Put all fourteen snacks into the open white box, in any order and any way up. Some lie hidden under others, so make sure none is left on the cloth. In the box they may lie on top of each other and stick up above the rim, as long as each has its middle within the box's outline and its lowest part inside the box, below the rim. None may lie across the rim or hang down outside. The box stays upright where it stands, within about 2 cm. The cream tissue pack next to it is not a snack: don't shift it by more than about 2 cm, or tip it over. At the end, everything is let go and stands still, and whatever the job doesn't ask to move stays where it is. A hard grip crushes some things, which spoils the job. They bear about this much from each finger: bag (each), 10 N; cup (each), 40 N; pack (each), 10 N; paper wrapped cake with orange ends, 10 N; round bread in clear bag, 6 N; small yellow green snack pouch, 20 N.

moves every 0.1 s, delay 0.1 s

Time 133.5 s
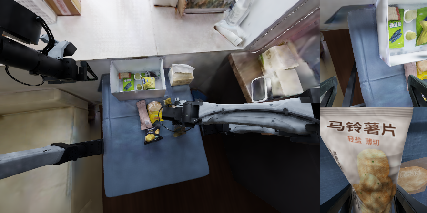C578 R541637262513599500599487504055 L430591301514597519599485503097

R492457502501500503500 L499503501
R486464503501500506500 L499502501
R487463503501500506500 L499502501
R493463502501500503500 L500502501
R492460502501500504500
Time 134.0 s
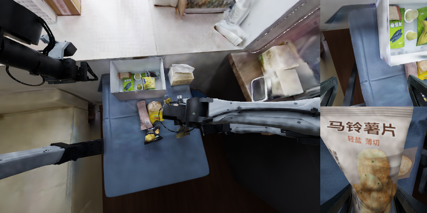C578 R542626262516599499599484504055 L430592301514597518599485503097

R489463502501500505500
R491469502501500504500
R492475502501500504500
R493478502501500504500
R494479502501500503500
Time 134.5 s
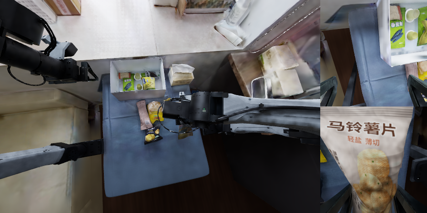C578 R541615262515599499599485504055 L430592301513597518599486503097

R494480501501500503500
R494482501501500504500
R494483502501500504500
R495482502501500503500
R494484502501500503500
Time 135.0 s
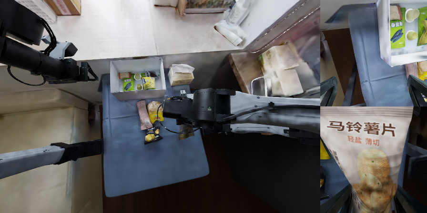C578 R540611262515599499599485504055 L430592301513597518599486503097

R494487501501500504500
R495490501501500503500
R496491501
R496491502501500503500
R496491502501500503500
R497493501
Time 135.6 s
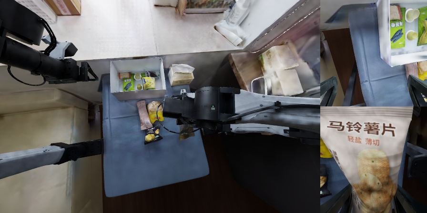C578 R540609262514599500599486504055 L430592301513597518599486503097

R498495501
R499497501
hold
hold
hold
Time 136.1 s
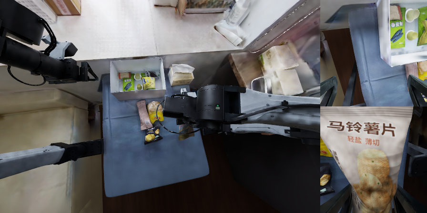C578 R539607262512599500599488504055 L430592301513597518599486503097

R494498508501497501500
R489495516501493502500
R481493526501487504500
R478495533502482503500
R484502525502484500500
R483503525502481500500
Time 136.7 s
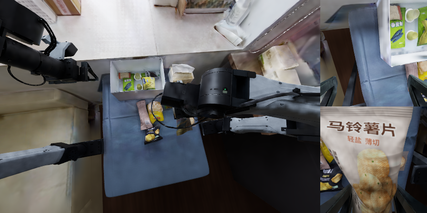C578 R533602270504600502599496514055 L430592301513597518599486503097

R480501528502478502500
R477499534503475503500
R476500534504473503500
R476501532505472503500
R476501531505472503500
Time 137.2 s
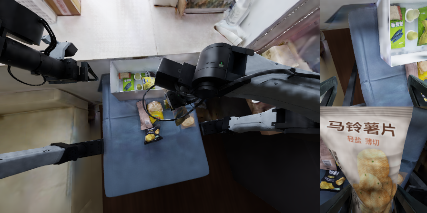C578 R525599281496600506592501539055 L430592301513597518599486503097

R477501530506472502500
R477501530506472502500
R477502530507472502500
R477502530507472502500
R477502530507473502500
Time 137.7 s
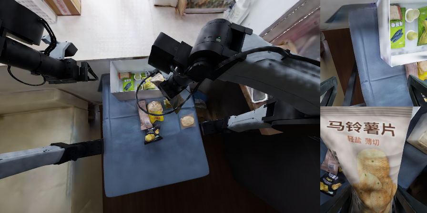C578 R516595292486598511574503567055 L430592301513597518599486503097

R477503529507473502500
R477503529508473502500
R476504528508473501500
R475504528508473501500
R474504528508473501500
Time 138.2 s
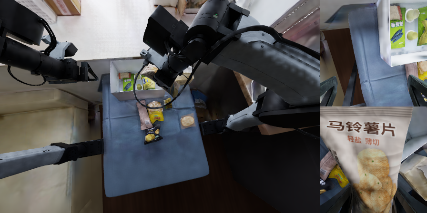C578 R508592304476596517549497587055 L430592301513598518599486503097

R473505530509474502500
R472505530509474502500
R472508530510474502500
R471510531510474503500
R470514532511476502500
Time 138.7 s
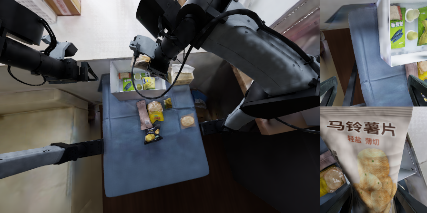C578 R499589317465591523522484596055 L430592301513598518599486503097

R469517533511477502500
R477519523507482501500
R480529520504486500500
R480537520502490500500
R479543520500492499500
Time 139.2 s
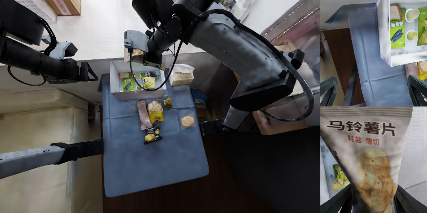C578 R490590328455585528502470595055 L430592301513598518599486503097

R487555512497494496500
R491559507495496495500
R496554501494497495500
R499559498493498494500
R501564497493499494500
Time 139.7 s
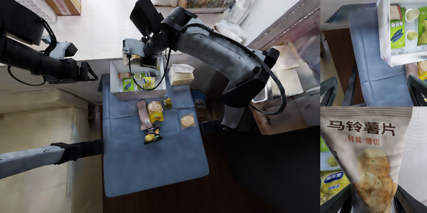C578 R485602333454585528497467595055 L430592301513598518599486503097

R502561496493499494500 L509504494500500499495
R503556496493499495500 L518508488499499499495
R502543496494499496500 L528514481499498499495
R502534496494499496500 L533515476499496499495
R502529496495499497500 L533514474499494499495
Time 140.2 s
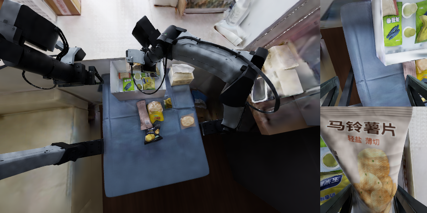C578 R485613333457586526496469595055 L436596298514598516599485502091

R502528497495499497500 L520507482500494500495
R502528496495499497500 L519508482499493500495
R502527496495499497500 L523511481500493500495
R502525497495499497500 L530514476499493499495
R502517498496500498500 L521511480499493499495
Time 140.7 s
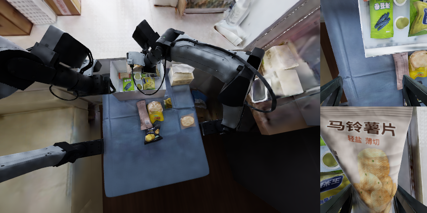C578 R485617333458588524495472596055 L449601291514598514599485506081

R501506499498500500519 L520510481499492500495
R500499500500500501519 L523512480499492500495
R499497500500500501509 L530515477499493500495
R500497500 L521515482498493500495
R500497500 L520518482498492501495
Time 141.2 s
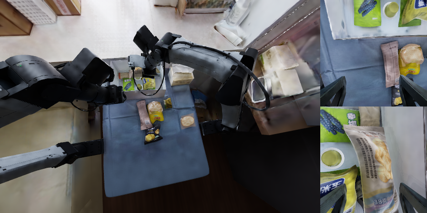C578 R485621332459589521495474596074 L461604283515598514598483511072

R500497500 L523521481497492502495
R500497500 L529523477497493502495
R500497500 L520519483497493502495
R500491500 L520518483498493501500
R500484500 L523518482499493501500
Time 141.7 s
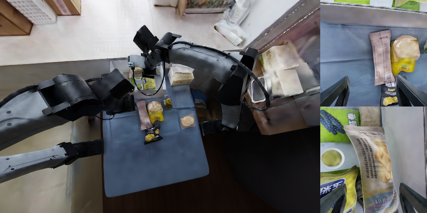C578 R486621332459589521494475597074 L472610276514598512597484517064

R499479501 L526519479498494501500
R496464504501503505500 L523519481498494502500
R496458504499505507500 L519514486499495501500
R495460504499506507500 L515508492501496500500
R498461502498507509500 L510502497502497499500
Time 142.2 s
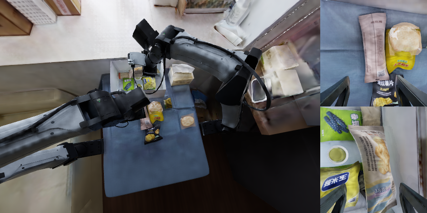C578 R487616331461590519496478597074 L481617268512599509597486522063

R501465499497508509500 L506499501502497499500
R504466497496508509500 L504498502
R504466497497507508500 L504498502
R506473495497506507524 L504498502
R508481494497505506524 L504498502
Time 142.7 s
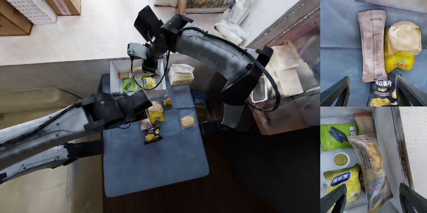C578 R488608332456588519505482598080 L482618267512599510596486524063

R509486493498505505511 L504498501
R508486495498505505500 L503499501
R508484495499504505500
R507484496499504505500
R505484497500503504500
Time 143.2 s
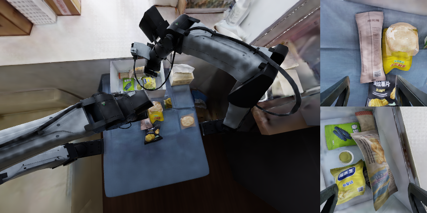C578 R491607330454587517510486598097 L483617268512599511596485524063

R502485498500502504500
R500486499501502504500
R500487499501501503500
R500486499501501503500
R500486499501501503500
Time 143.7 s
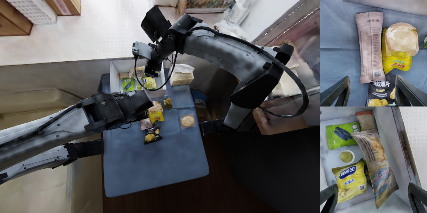C578 R492607329454587517512487598097 L483617268512599511596485524063

R500487499501501503500
R500491499
R500497500
R500503500
R500504500
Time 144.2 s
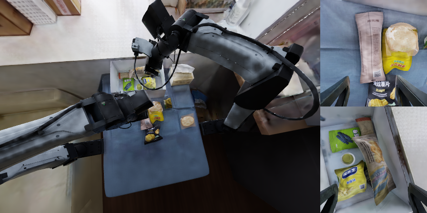C578 R492602329451585519513486598097 L483617268512599511596485524063

R500504500
R500502500
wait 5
R507499497500504499500 L502514500
R515497493499508499500 L504527500
R524492489499514499500 L500542497498501502500
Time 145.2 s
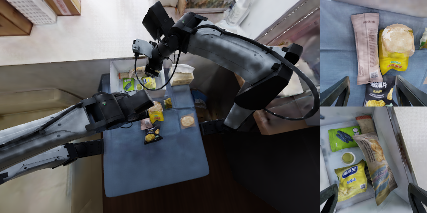C578 R493604328452586518514487598097 L486618269516598513595481524063

R528483489501519501500 L493553493496501506500
R521482494502516501500 L490541492496500506500
R522484494502519501500 L489535492496500505500
R524490492501522500500 L491532494497500503500
R528492488500525500500 L490532494497500504500
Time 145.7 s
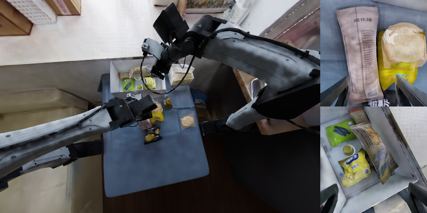C578 R503601324456586525533490594097 L488631270516598513595481523063

R527487489501527501500 L487531493496500505500
R527486490503528503500 L488521493497500504500
R528487490503529503500 L488516493497500504500
R530488490503529503500 L488515493497500504500
R530488491504529504500 L488515493497500504500
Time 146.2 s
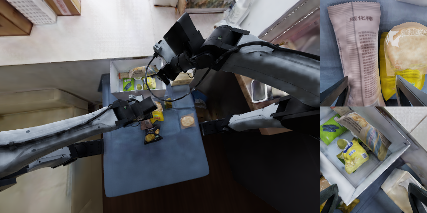C578 R514597318464586537561491579097 L488636270516598513595481523063

R532489491504527504500 L488515493497500504500
R533489490504526504500 L488515493497500504500
R530490492504522503500 L490512494497500503500
R527491493504519502500 L494507496497500502500
R518495497504513501500 L497503497498500501495
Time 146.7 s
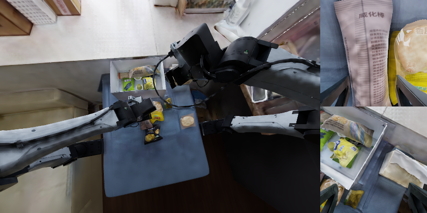C578 R525593313471583548582495557097 L486639269513598512596484524063

R510497499503508499500 L497503498498500501495
R505499501503504498500 L498503498499500501495
R503499501502502498500 L499502498499500500495
R503500500502502497500 L499502498499500500495
R503500500502501497500 L500501498499500500495
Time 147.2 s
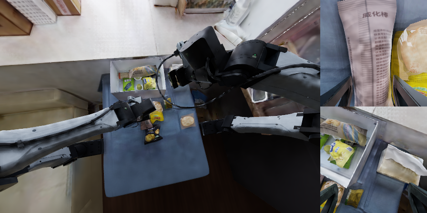C578 R528592313474582551586496551097 L485639269512599512596485524055

R502499500502501498500 L500501499499500500495
L501501499499500499495
L501501499499500499495
L501501499499500499495
L500494498499500499508
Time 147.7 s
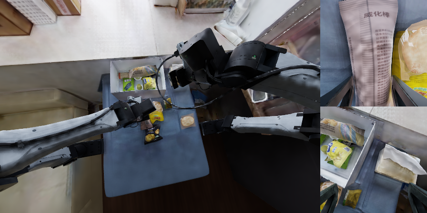C578 R529592313476581553587493549097 L485639269512599512596486524053

L500486498
L499472498
L499457499
L503458501501500497500
L511447507504500493500
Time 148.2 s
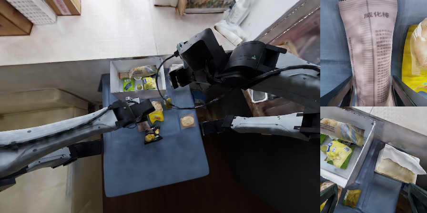C578 R529592313476581553587493549097 L481637266506600507597492524051

L512441509505500492500
L511439508505500492500
L512443509506500491500
L510450508505500492500
L508456507505500493500
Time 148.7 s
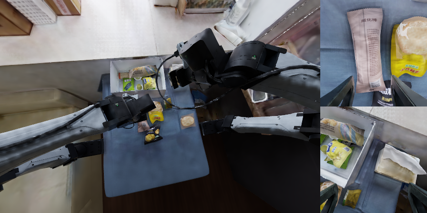C578 R529592313476581553587493549097 L482625266506600507597492524051

L507459507505500493500
L507461506505500493500
L506462506505500493500
L506463506505500493500
L506463506505500493500
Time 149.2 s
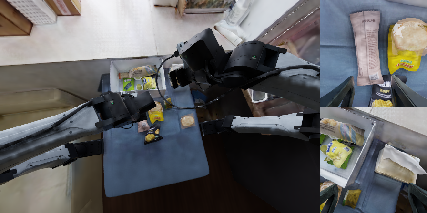C578 R529592313476581553587493549097 L482619266506600507597492524051

L506462506505500493500
L506465506505500493500
L506468506505500493500
L505470506505500493500
L505471506505500493500
